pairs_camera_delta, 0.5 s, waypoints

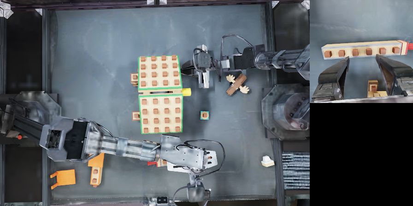R 94 -123 854, -87 6 49, 3 100 -6, 0. L 115 192 782, 3 27 96, -99 12 0, 56. Camera 856, -1 -7 -100

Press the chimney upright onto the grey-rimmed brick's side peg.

R: position x=+1 y=+0 z=+0 rotation rx=-0.2 ry=+0.6 rz=-0.5 | L: position x=+0 y=+6 z=+4 rotation rx=+0.0 ry=-0.1 rz=+0.6 grip=+1
